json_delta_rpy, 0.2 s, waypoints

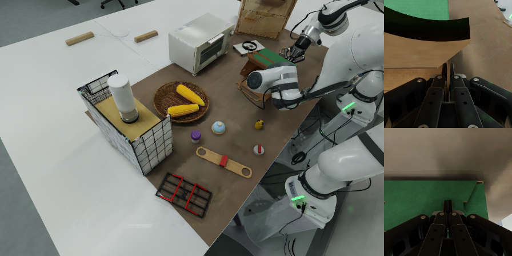R 434 -112 84, 3 66 -75, -100 6 1, 1. L 382 70 66, -13 -83 -54, -99 12 5, 4. Camera 241 956 716, 35 -45 -82, -73 -68 6

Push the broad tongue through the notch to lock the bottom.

{"right": {"position": {"x": 11.3, "y": 32.8, "z": 1.5}, "rotation": {"roll": 0.9, "pitch": -0.3, "yaw": -1.4}, "grip": 0.00}, "left": {"position": {"x": -3.0, "y": -0.1, "z": -5.1}, "rotation": {"roll": -0.1, "pitch": 0.1, "yaw": -0.6}, "grip": 0.00}}
